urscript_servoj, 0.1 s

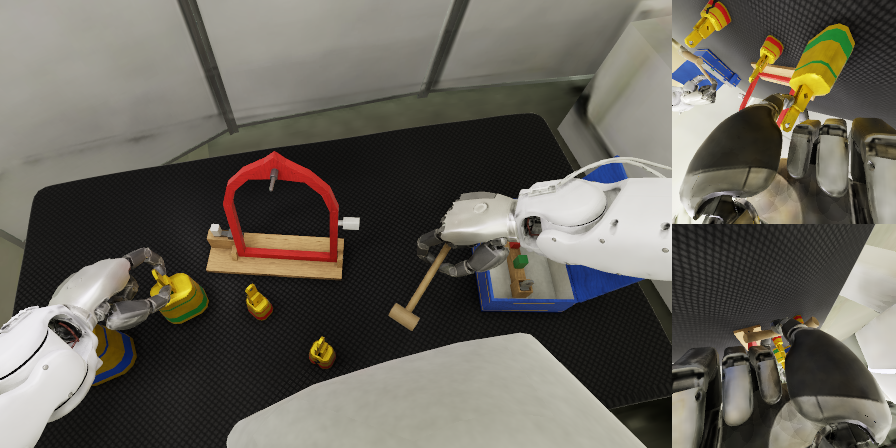R joints 127 -49 -71 100 -79 -19 20, 405 -181 120, -14 33 -93, -86 -50 -5, 7, tips -39 -88 194, -36 -101 194, -20 -77 99, -1 -80 93, 17 -86 82. L joints 88 -76 -19 105 -74 -7 -11, 470 257 139, 17 -51 -84, 96 30 1, 15, tips -43 84 194, -42 109 194, -21 76 101, -1 78 95, 16 83 83. Camera 176 45 780, 46 -11 -88, -23 -97 0
servoj([2.2100, -0.8509, -1.2388, 1.7529, -1.3858, -0.3247, 0.3504]) # right
rq_move(235) # right
set_thumb([-0.039, -0.088, 0.194]) # right
set_index([-0.036, -0.101, 0.194]) # right
set_middle([-0.020, -0.077, 0.099]) # right
set_ring([-0.001, -0.080, 0.093]) # right
set_little([0.017, -0.086, 0.082]) # right
servoj([1.5334, -1.3302, -0.3377, 1.8285, -1.2917, -0.1136, -0.1994]) # left
rq_move(213) # left
set_thumb([-0.043, 0.084, 0.194]) # left
set_index([-0.042, 0.109, 0.194]) # left
set_middle([-0.021, 0.076, 0.101]) # left
set_ring([-0.001, 0.078, 0.095]) # left
set_little([0.016, 0.083, 0.083]) # left

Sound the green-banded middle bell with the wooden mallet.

servoj([2.2093, -0.8522, -1.2371, 1.7529, -1.3874, -0.3228, 0.3499]) # right
rq_move(255) # right
servoj([1.5238, -1.3230, -0.3421, 1.8170, -1.2955, -0.1268, -0.1946]) # left
rq_move(255) # left
set_index([-0.042, 0.108, 0.194]) # left
